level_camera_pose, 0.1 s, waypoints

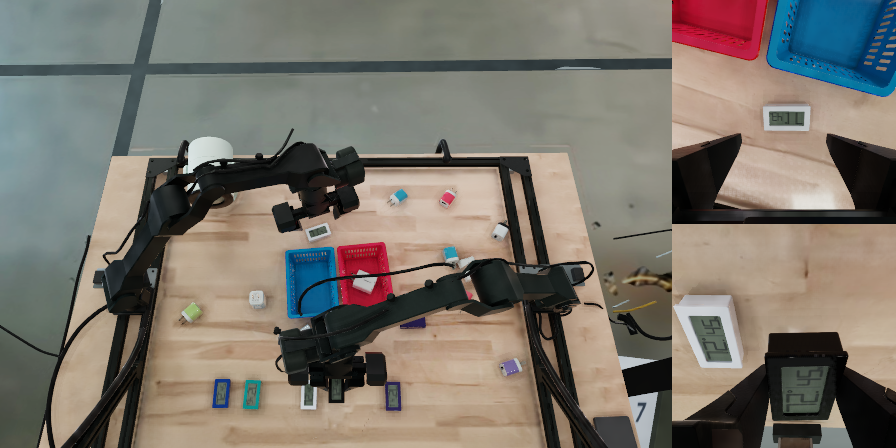R -8 975 84, -3 92 -39, 100 3 0, 32. L -50 956 447, 2 100 -1, -94 2 -33, 78. Camera 1031, -1 91 42, 100 1 0
R498744271497592461600503500032 L488739362502600499406502467078

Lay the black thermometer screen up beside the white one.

R498744271499592460600501499020 L488740362500600499406500467079
